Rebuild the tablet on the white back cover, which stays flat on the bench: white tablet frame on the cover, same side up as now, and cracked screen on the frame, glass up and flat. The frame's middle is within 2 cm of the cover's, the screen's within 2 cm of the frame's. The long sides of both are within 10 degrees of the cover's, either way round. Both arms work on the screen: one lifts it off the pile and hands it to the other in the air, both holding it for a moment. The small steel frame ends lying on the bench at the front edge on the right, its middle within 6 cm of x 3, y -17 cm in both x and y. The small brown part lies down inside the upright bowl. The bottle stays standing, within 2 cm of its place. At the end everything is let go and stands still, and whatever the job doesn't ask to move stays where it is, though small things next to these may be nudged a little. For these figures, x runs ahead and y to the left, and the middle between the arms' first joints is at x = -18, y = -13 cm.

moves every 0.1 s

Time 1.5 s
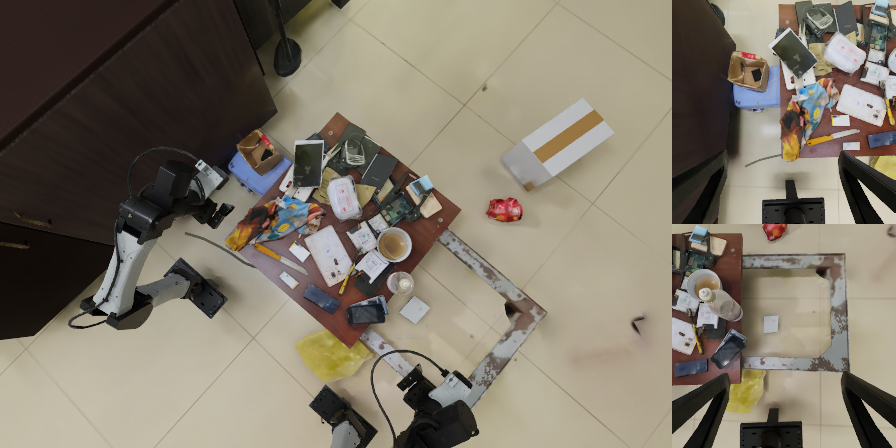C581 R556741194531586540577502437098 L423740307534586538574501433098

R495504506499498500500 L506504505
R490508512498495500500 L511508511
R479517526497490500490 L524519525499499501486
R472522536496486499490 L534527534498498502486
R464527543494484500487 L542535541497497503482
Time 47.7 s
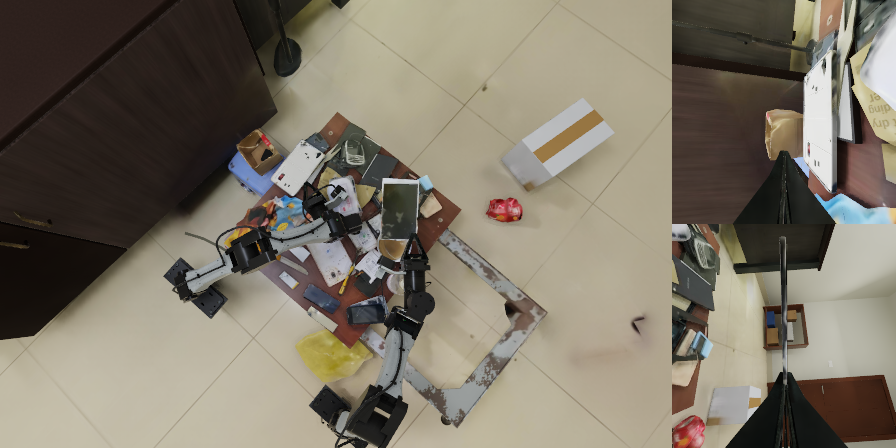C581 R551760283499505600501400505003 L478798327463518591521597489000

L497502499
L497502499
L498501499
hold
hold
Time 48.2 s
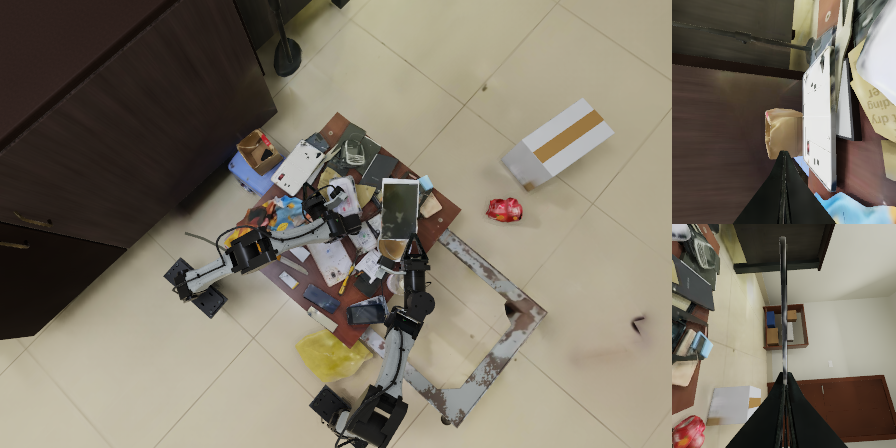C581 R551760283499505600501400505003 L477799327463518591520597489000

hold
hold
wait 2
L499496500498497494514
L498494500497495489507
L497488501495488475513
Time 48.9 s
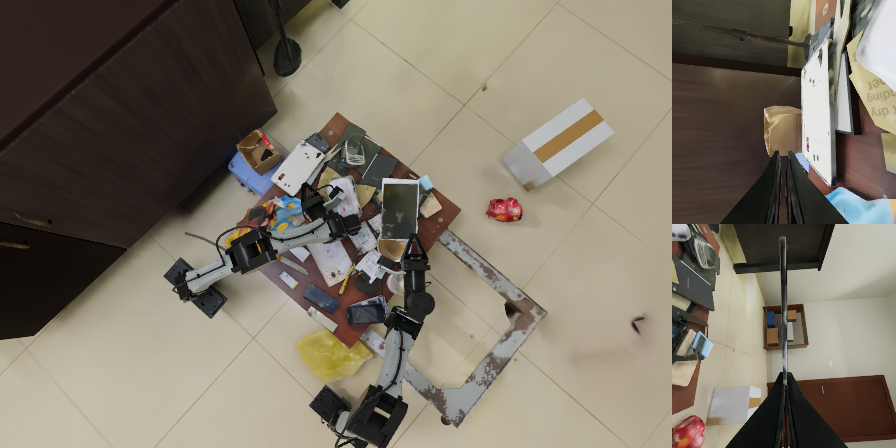C581 R551760283499505600501400505003 L476798326461522590521597486010

L497481502493483463508
L495479502492478451515
L488477503490474445509
L483475504490473442505
L480477502490474442500
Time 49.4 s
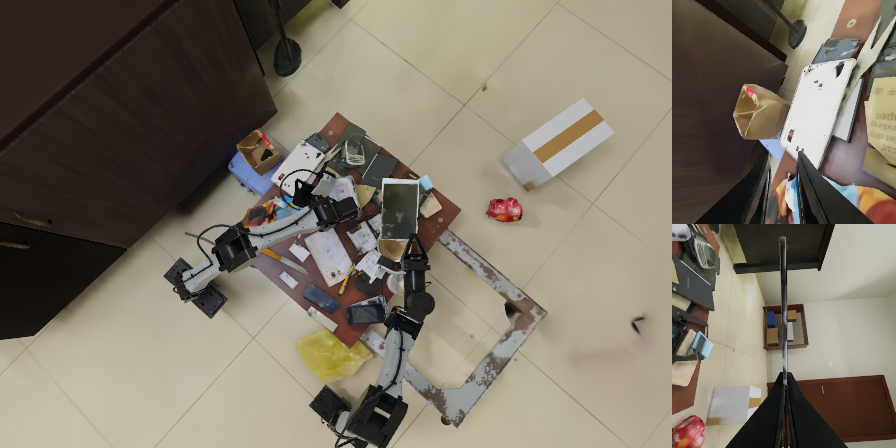C581 R551760283499505600501400505003 L471789328462553576573567490025

L474487499488476446500
L472495497487478448500
L470500497487481448500
L470501496488482447500
L469502495489486447500
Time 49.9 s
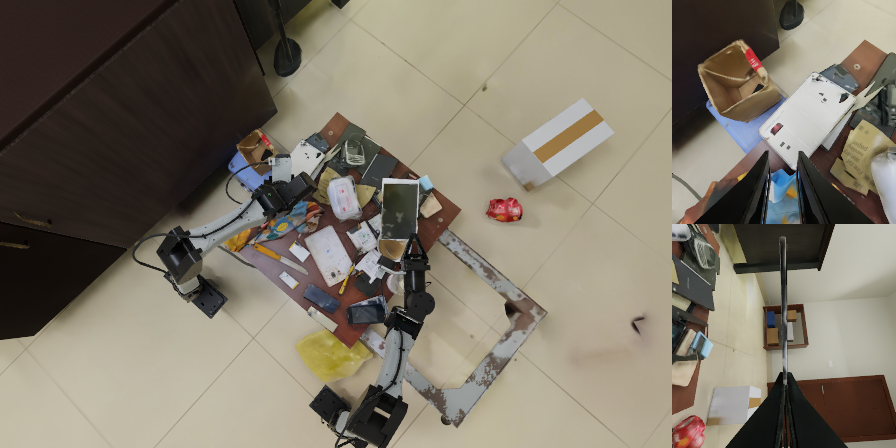C581 R551760283499505600501400505003 L456785331492576564599501511026

L471505494489488446500
L471510492489492446500
L473515491490496446500
L476521489491501446500
L479526488492506445500
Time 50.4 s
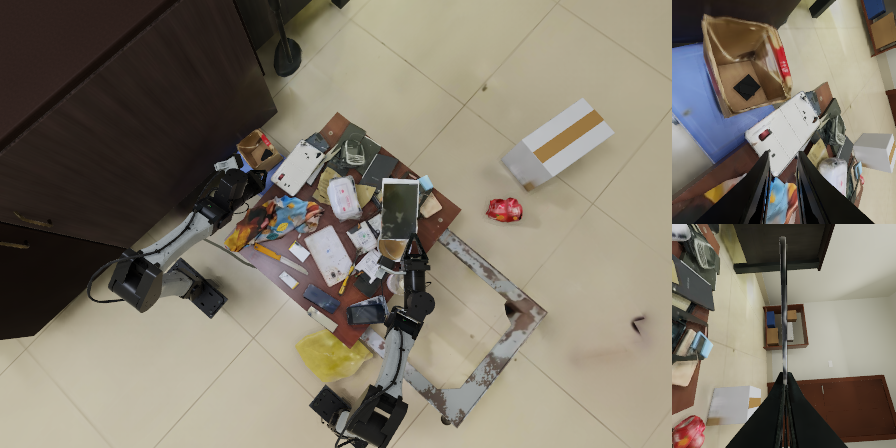C581 R551760283499505600501400505003 L438789334537563568572434522026

L487536488494513446500
L495543486495519448500
L506556481491521463500
L511566477485520476500
L516549483487515486500
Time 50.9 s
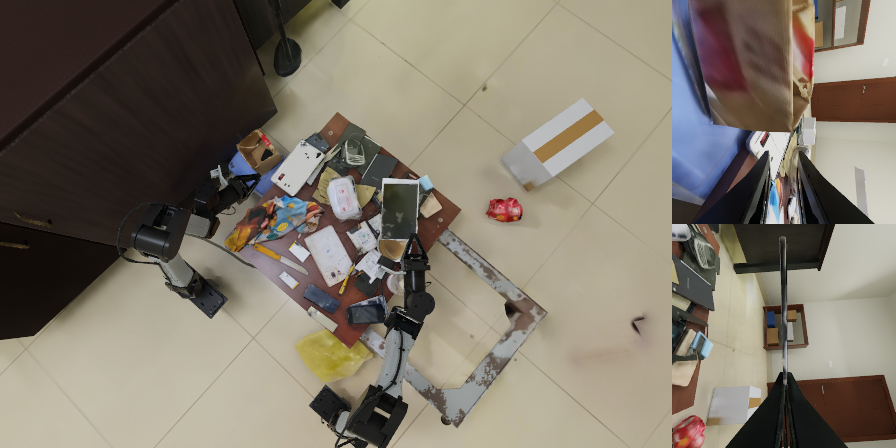C581 R551760283499505600501400505003 L433808335571530563530405512026

L514536491490509492500
L512518499495505495500
L511509505499504496500
L509503505500504497500
L507501503499503497500
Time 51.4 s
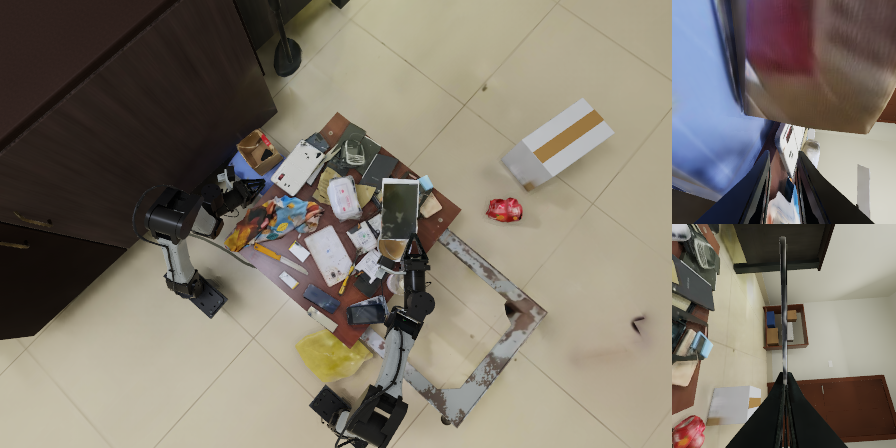C581 R551760283499505600501400505003 L435816334574531560527405517026

L506499502499503497500
L506499502499503497500
L506499502500503498500
L506499502500503498500
L505500501500503498500
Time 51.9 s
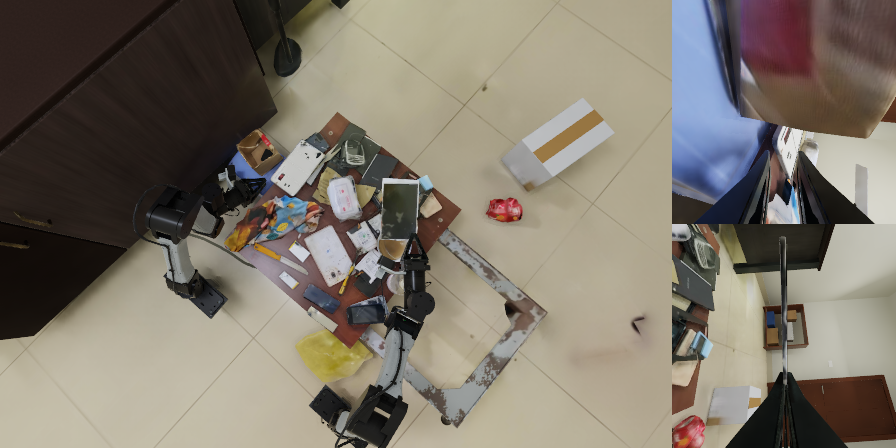C581 R551760283499505600501400505003 L436815335575530559526405516026

L503500500
hold
hold
hold
hold
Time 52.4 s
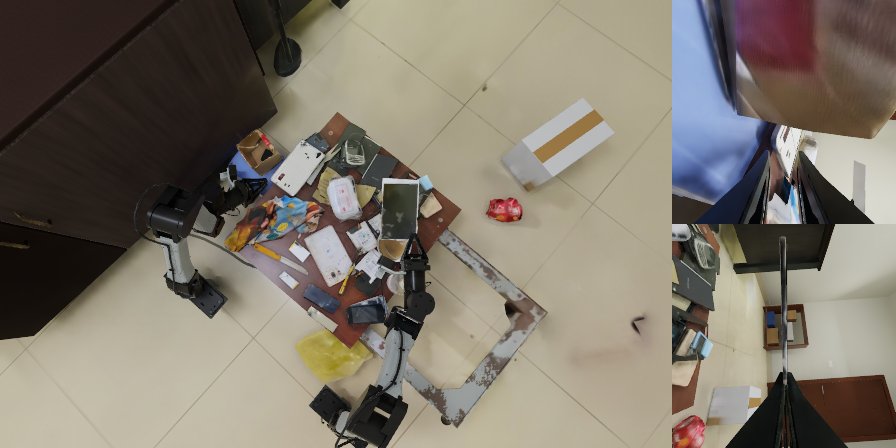C581 R551760283499505600501400505003 L436815335577530557525404516026

hold
L501502502
L502503503
L505505505
L507505507
L508505508
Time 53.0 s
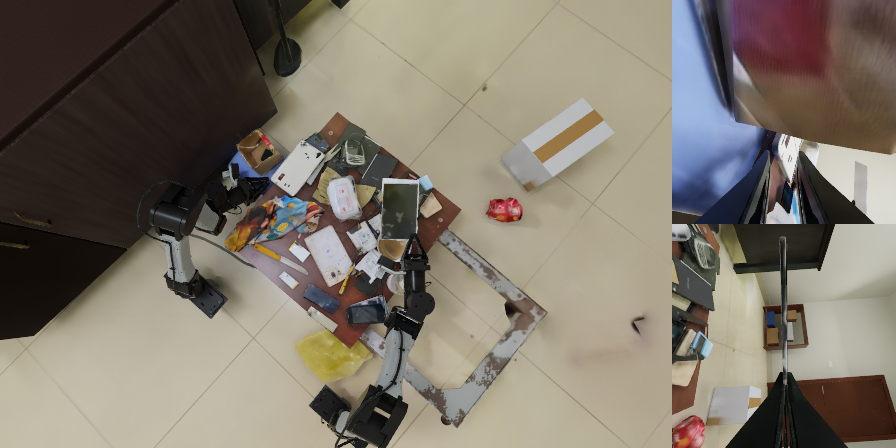C581 R551760283499505600501400505003 L438817336577529556524404516026

L507505509
L507505508
L507505508
L507505507
L507506507
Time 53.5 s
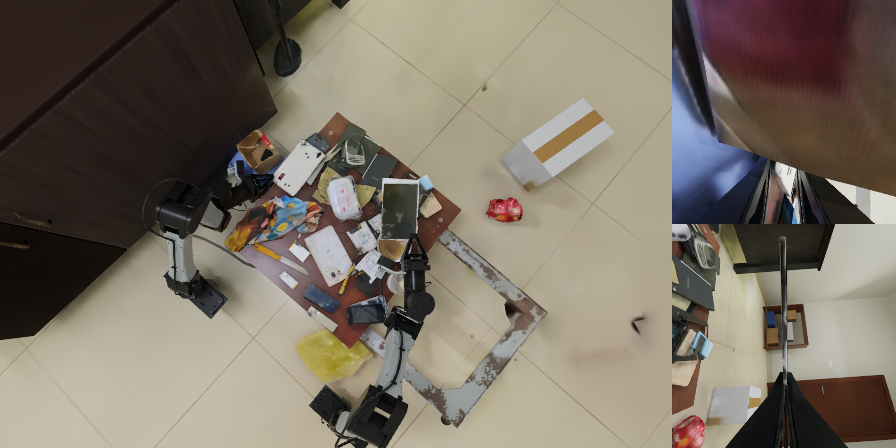C581 R551760283499505600501400505003 L442817339578528556524404515026

L506506506
L504505505
L501505504499498501487
L500504502499498501487
L500504501499498501494
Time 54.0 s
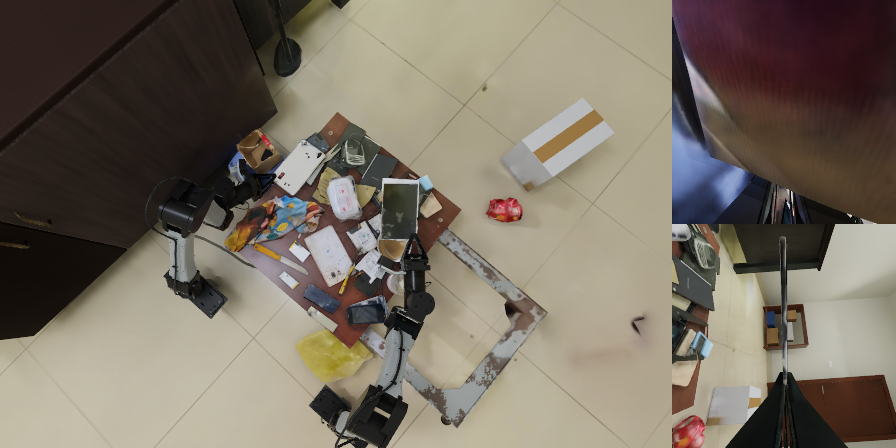C581 R551760283499505600501400505003 L444818340577528557524404515013

L500503501
L500503501
L500502501
L500501500
L500500499
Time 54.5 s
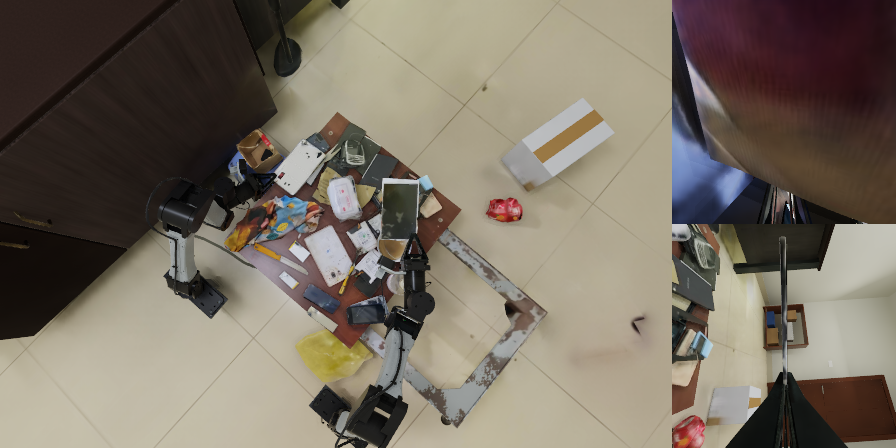C581 R551760283499505600501400505003 L444818340577529557524404515013

L500498499500500500495
L499496498500500499494
L500494498501500498493
L500492498502501497490
L499491497503501496489
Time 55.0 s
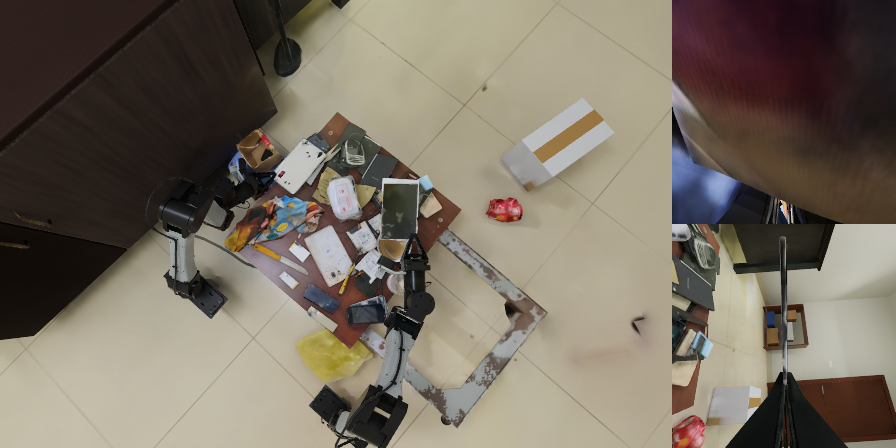C581 R551760283499505600501400505003 L444816341577524559521403512010

L497491496502501495490
L497493494501501496491
L496495493499502497492
L496492492498502497493
L496487491499503497494
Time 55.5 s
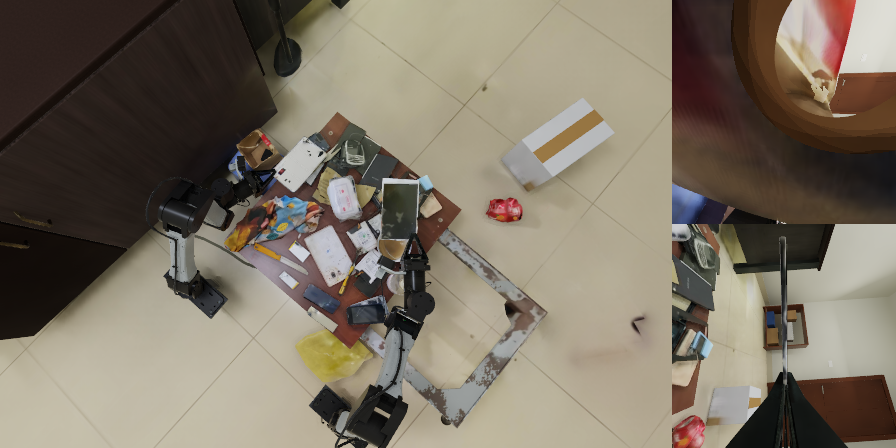C581 R551760283499505600501400505003 L445811342579517560515401508007

L495479490501503497494
L495470490503503496494
L494465492504502495494
L494460496505501494494
L494463498505500494494
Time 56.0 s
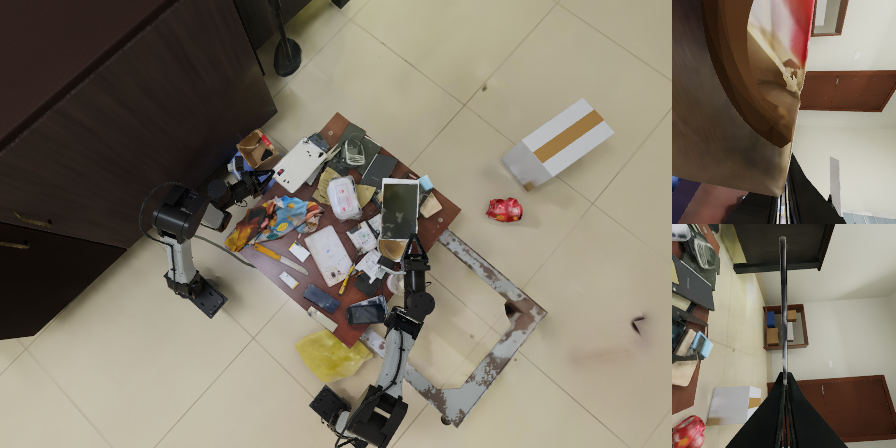C581 R551760283499505600501400505003 L445803340580512558511401507006

L494469498504500495494
L494478497503500497494
L494482497503500498494
L494484497503500498494
L494486497
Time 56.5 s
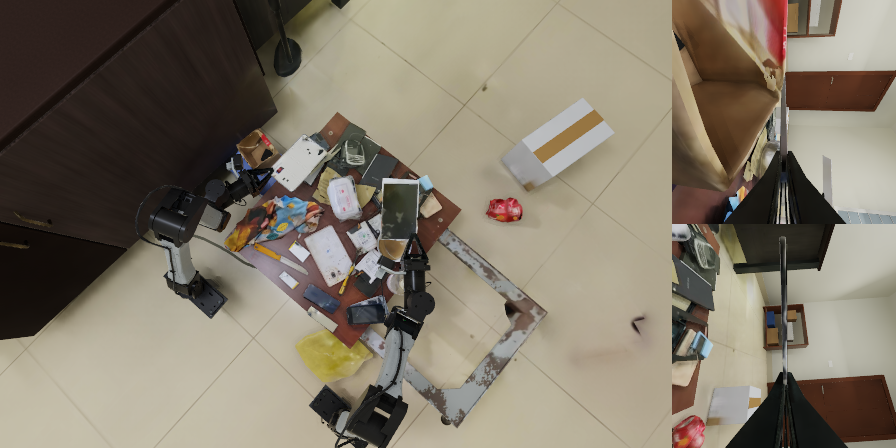C581 R551760283499505600501400505003 L445800340580510559508401506007

L494486497
L494486498
L496488499503500499494
L497492499
L499496499
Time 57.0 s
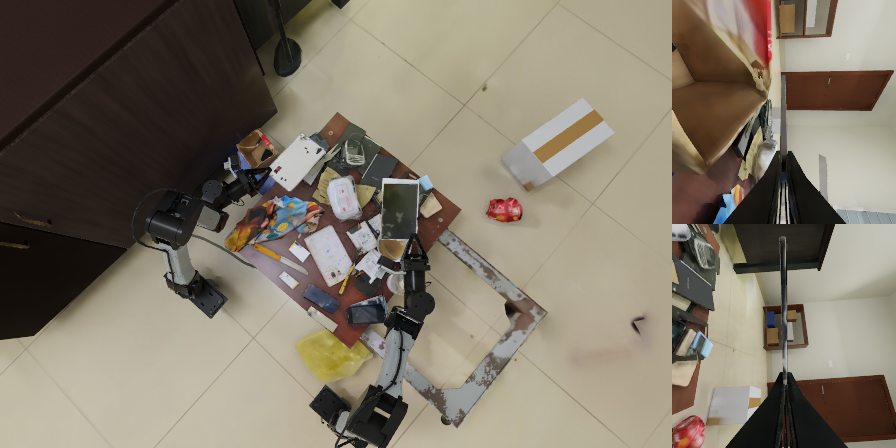C581 R551760283499505600501400505003 L443797340580508559507400505007

hold
hold
hold
L502490499
L504481498501500499494
L510460496502500498494
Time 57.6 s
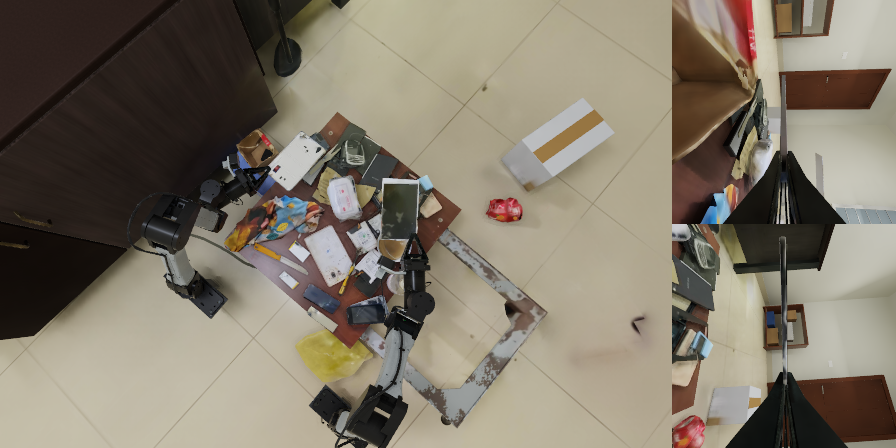C581 R551760283499505600501400505003 L443792339581507559507400503007

L516446493502499497494
L527435487503498496494
L534432482503496496494
L542440479501493497494
L547442479502490497494
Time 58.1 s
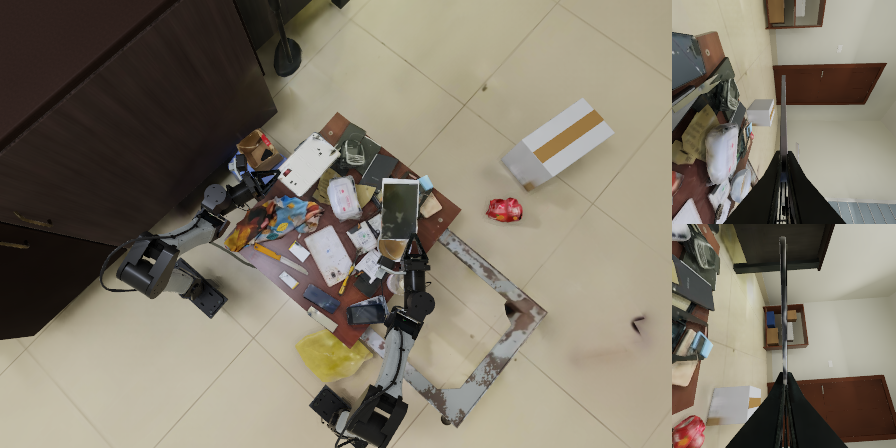C581 R551760283499505600501400505003 L457770329582506557505400503007

L550444479503487497494
L550447480503485497494
L549457480502483497494
L549465479502482497494
L549476478501481498494
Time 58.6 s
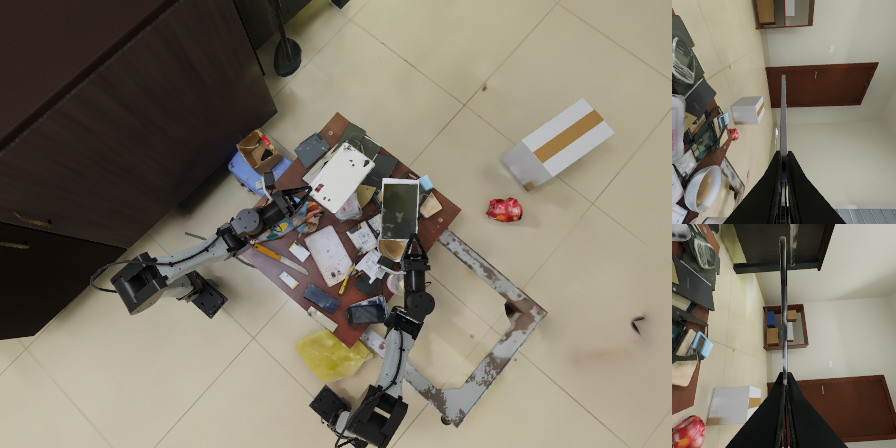C581 R551760283499505600501400505003 L481753312578502563503400499007

L550488478500481499494
L550500478499481501494
L550504476498481501494
L548503476499482501494
L546501476499484500494
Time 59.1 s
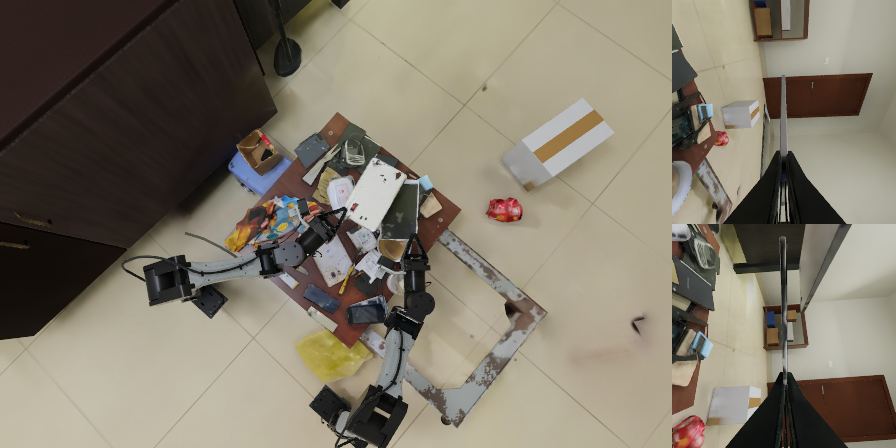C581 R551760283499505600501400505003 L504750297569501573502400499007

L537506480499486501494
L530510484499489501494
L520512490500492501494
L514511494500494501494
L510508496500496501494
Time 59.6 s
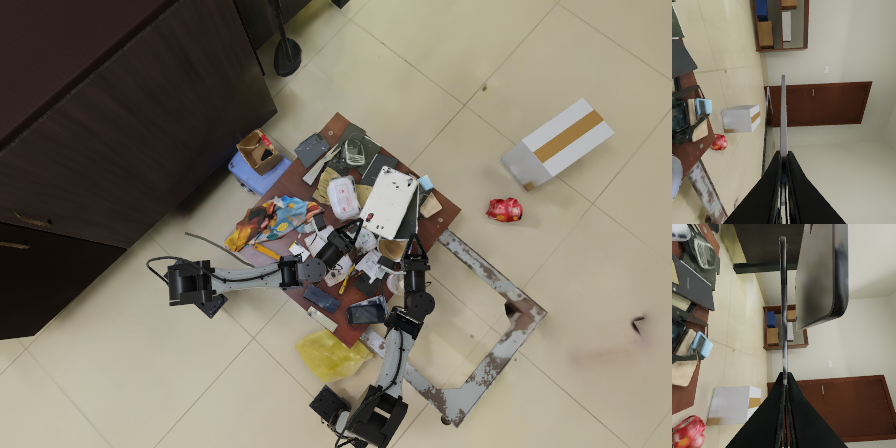C581 R551760283499505600501400505003 L512753291562502578503400500007

L509503497500497501494
L508502497
L509503496
L509505496
L509505496
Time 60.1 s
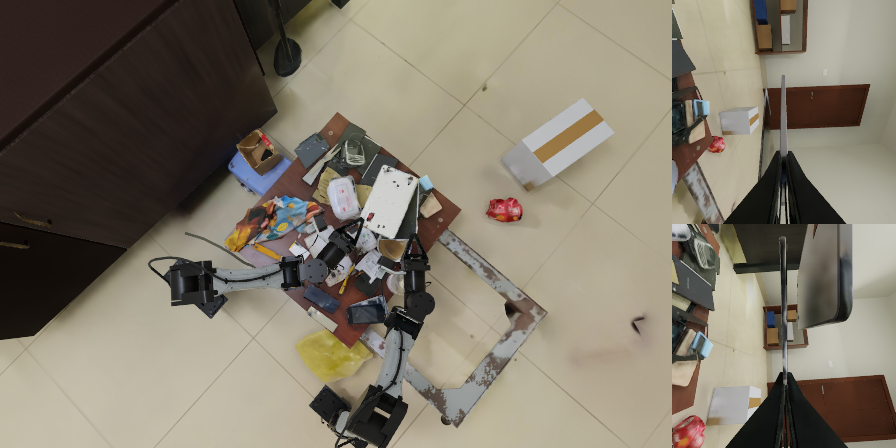C581 R551760283499505600501400505003 L513752291561501579502400500007

L507506496
L503505498
L501502500
hold
hold
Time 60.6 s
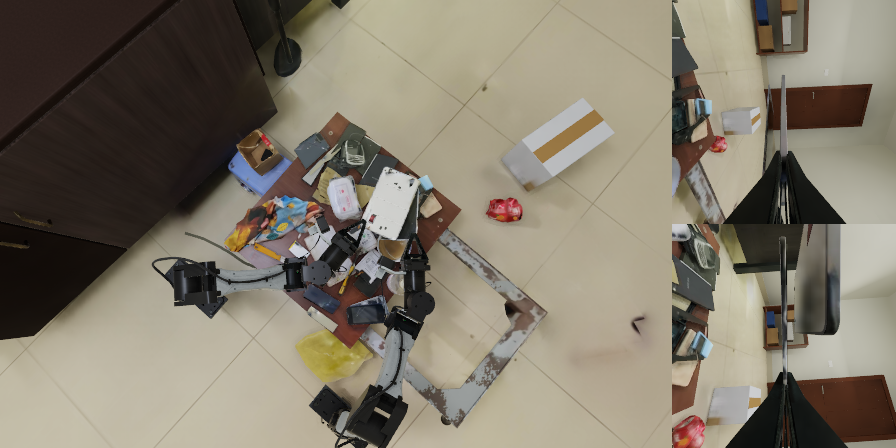C581 R551760283499505600501400505003 L514753291561502580503400500007

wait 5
L501503500
L501506500
L500510500499500501494
L500511500
L499511500
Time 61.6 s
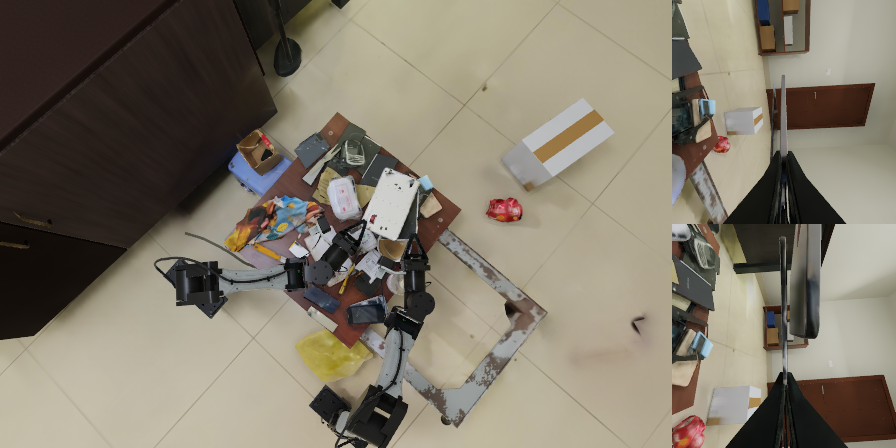C581 R551760283499505600501400505003 L515755291560503580504400500007

L499512500
L498512500
L497512500
L497511500
L496511500
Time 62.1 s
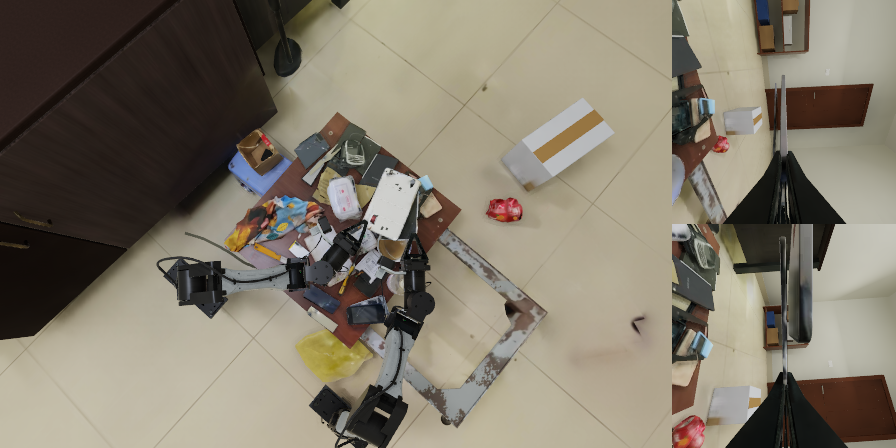C581 R551760283499505600501400505003 L516756291560502580503400500007

L496511500498500501514
L496510500498500501514
L496510500499500501510
L496510500
L497508500
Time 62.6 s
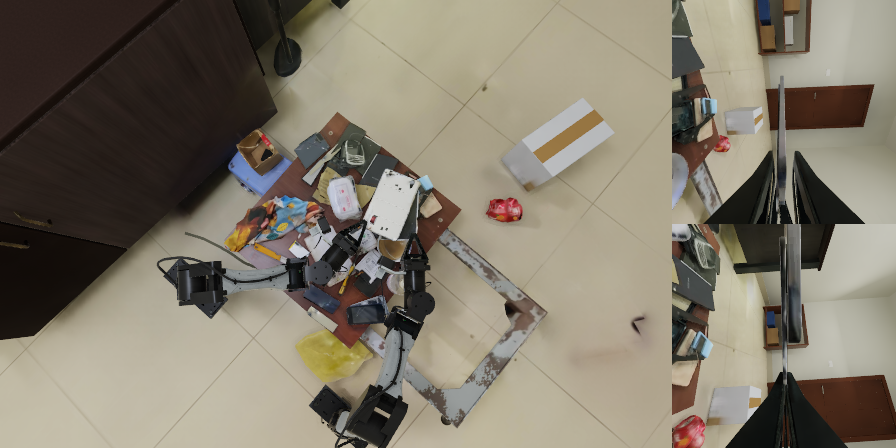C581 R551760283499505600501400505003 L515758291560503580503400501019

L498505500
L499502500500500500513
L499501500500500500513
L500500500500500500506
hold
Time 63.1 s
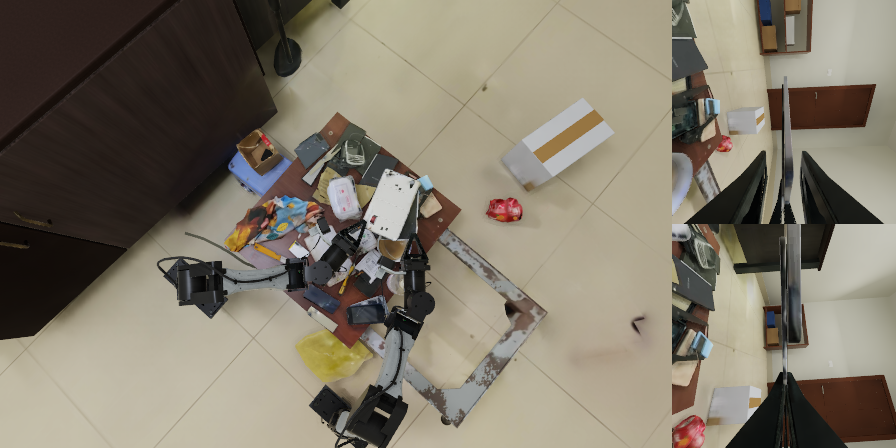C581 R551760283499505600501400505003 L515759291560503580504400501032

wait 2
L498500497
L495499494
L489499491500506500500
L484495490500512499500
L484489499500524497500
L490485507500534496500
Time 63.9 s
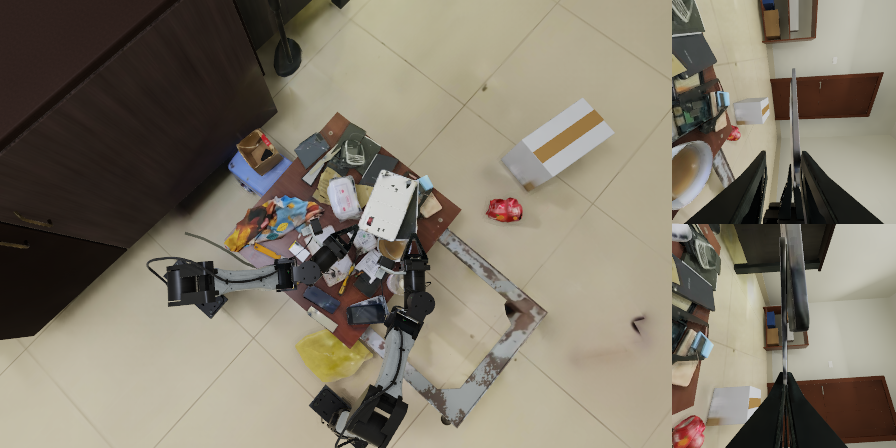C581 R551760283499505600501400505003 L509762290570505571506400501032

L494486516501541496500
L498490512501546497500
L504490503502550498500
L507488497502553497500
L513487496502553497500
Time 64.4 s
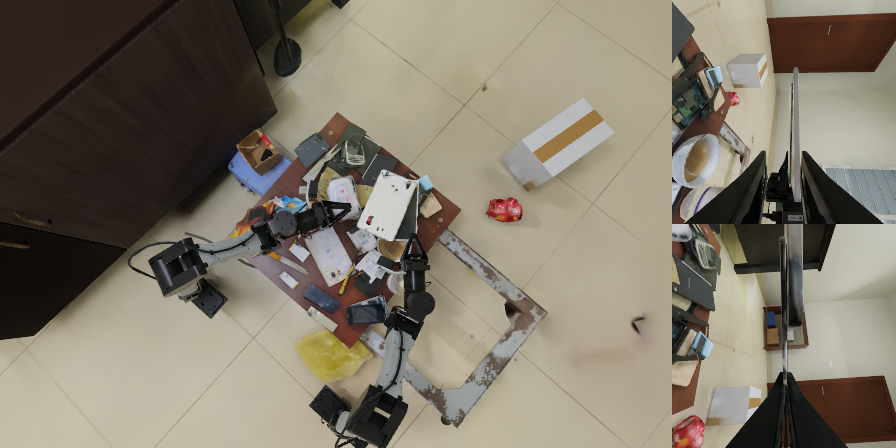C581 R551760283499505600501400505003 L506762305595504532504400501032

L520487498502553497500
L521491499502552498500
L518491500502551498500
L511491497502542498500
L504490495503534497500
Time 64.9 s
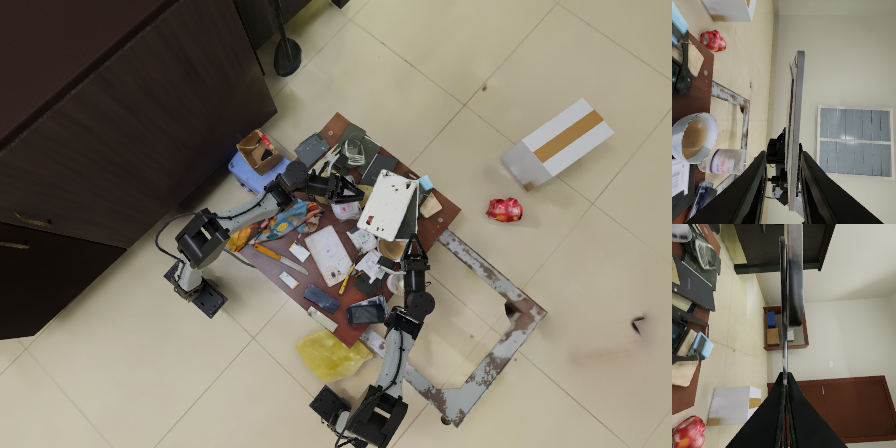C581 R551760283499505600501400505003 L515761312598503479503400501032

L499490492502523498500
L498491494502514498500
L497493497502507498500
L499494501502504498500
L499494503502502498500
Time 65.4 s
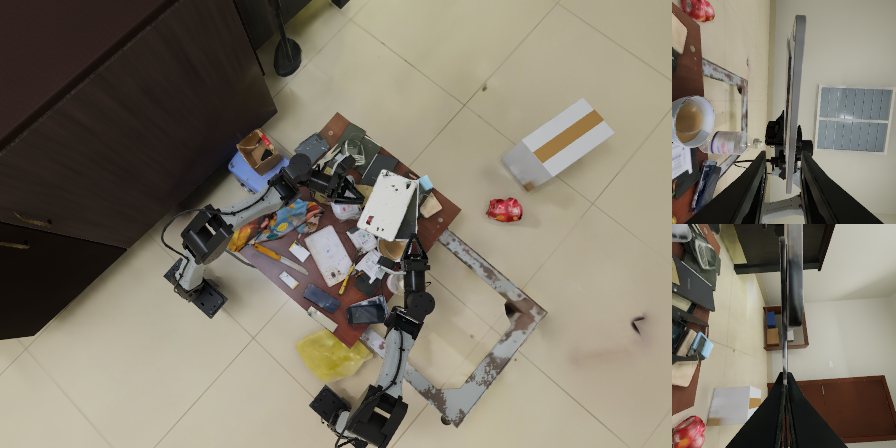C581 R551760283499505600501400505003 L515760310593502464502400500032

L500494505
L500496505
L500497504
L500499502
hold
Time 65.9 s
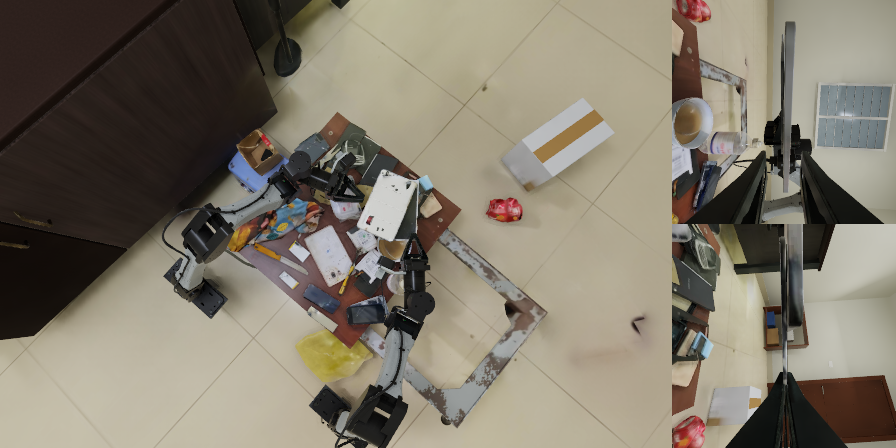C581 R551760283499505600501400505003 L515759311593501463501400499032

hold
L504499498
L508499497
L515498493500500500495
L521498490500500501495
L520499488499500501495
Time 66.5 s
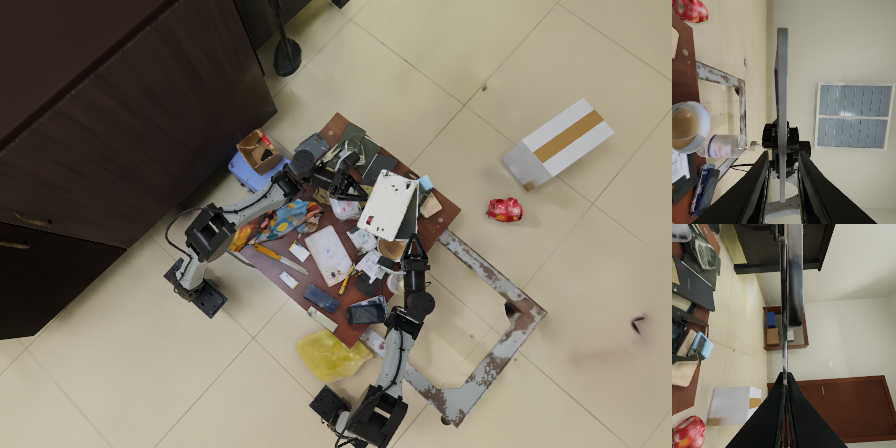C581 R551760283499505600501400505003 L518758311593501463501400499027

L519500488
L512501493500499500474
L508501497500499501475
L505501498499499501494
L504501497500499500494
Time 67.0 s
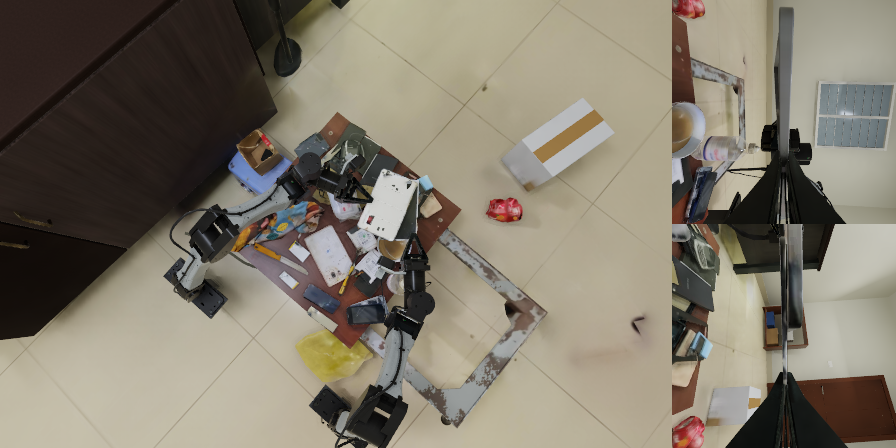C581 R551760283499504600501400504003 L521758309592501462501400499006

L504501497500499500494
L504501497
L504501497
L503501497
L502501498
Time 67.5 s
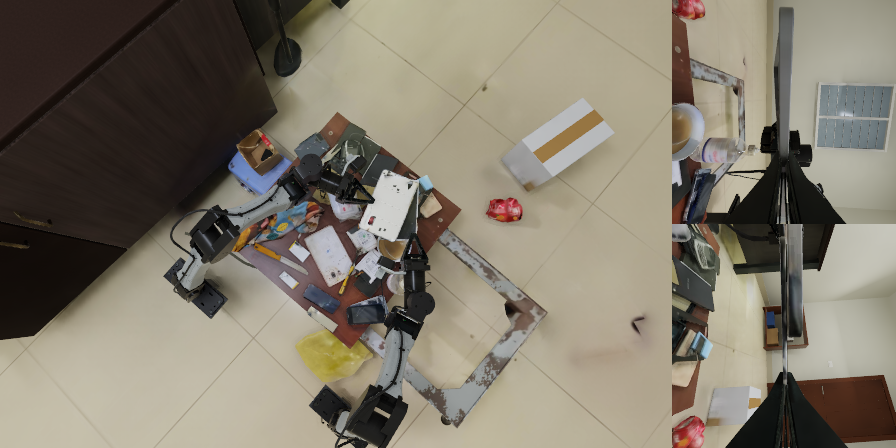C581 R551760283499504600501400504003 L522758308593501463501400499006

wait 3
L499496500
L499492500
L491484503500499500494
L483476505500498500494
L462478508501494500494
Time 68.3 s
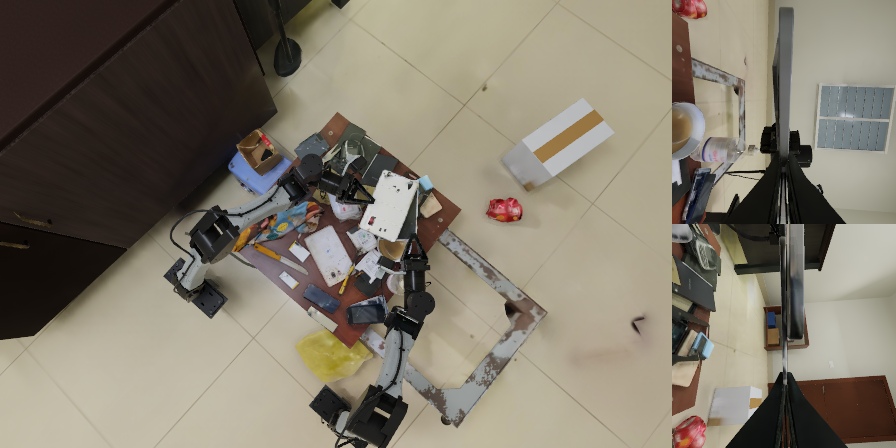C581 R551760283499505600502400505003 L521758308593502463503400500006

L442480511501491500494
L428493504502484501494
L426506493503479502494
L431520477503475504494
L436532471501472507494
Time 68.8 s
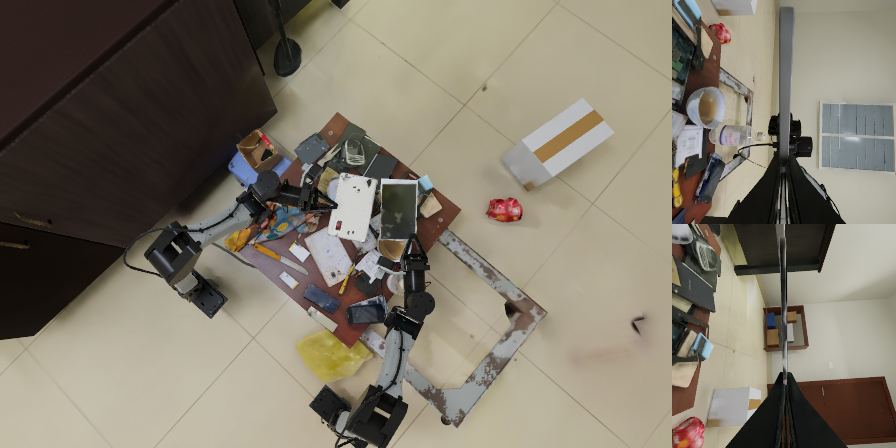C581 R551760283498505600501400505003 L494761303599507486507400500006

L446545466500470511494
L455542462502468511494
L467537456503468512494
L472539458503467513494
L475543465501466513494
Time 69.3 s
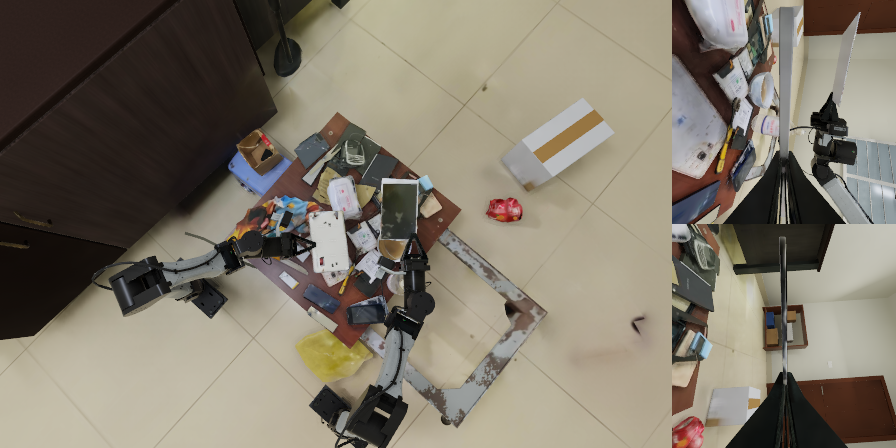C581 R551760283499504600501400504003 L480782277595527515526404504006

L474548472499465513494
L479548488499470509494
L484545501500476504494
L487541510499482503494
L486535508499488503494
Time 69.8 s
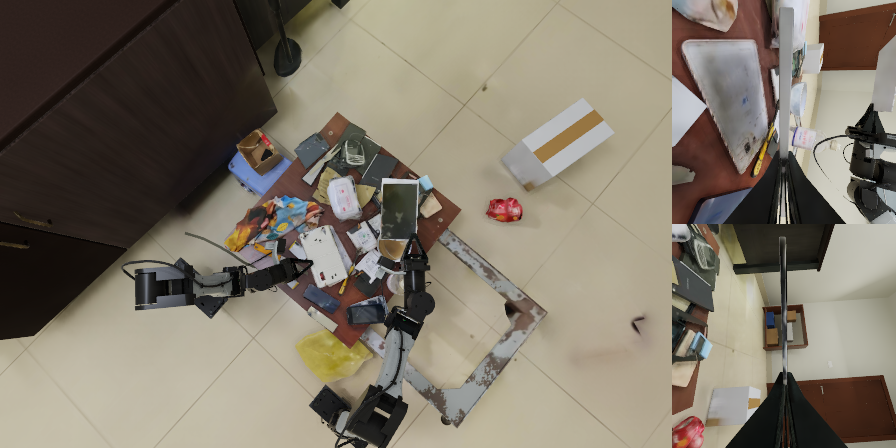C581 R551760283499504600501400504003 L477799267586535537534407510006

L489517505499493501494
L491508504499496501494
L491502503498497500494
L492501502
L492501502
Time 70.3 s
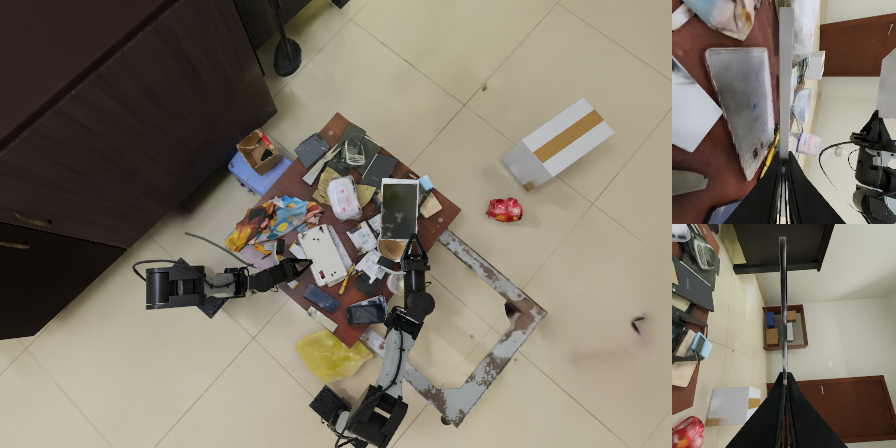C581 R551760283499504600501400504003 L476802268584536540534407511006

L493502502
L495499502
L497497501
L499496501
L500496501
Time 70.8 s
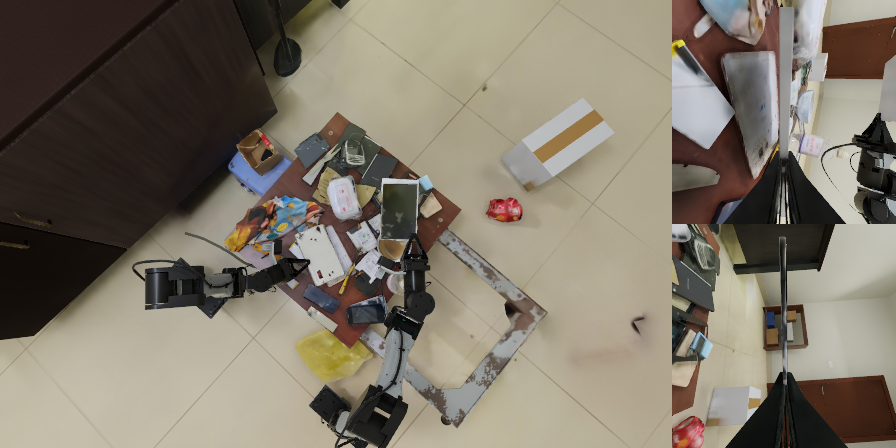C581 R551760283499504600501400504003 L474803268583537541535407513006

L501496500
L500498500
L500499500
hold
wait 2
L501504500
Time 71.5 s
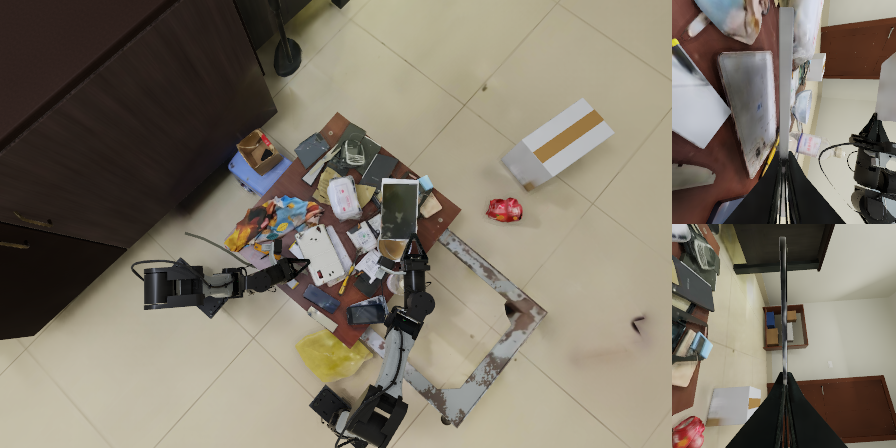C581 R551760283499504600501400504003 L475802268584536541533407513006

L502507500
L502515501
L502525501501499504494
L502526500500499504494
L502523501500499504494
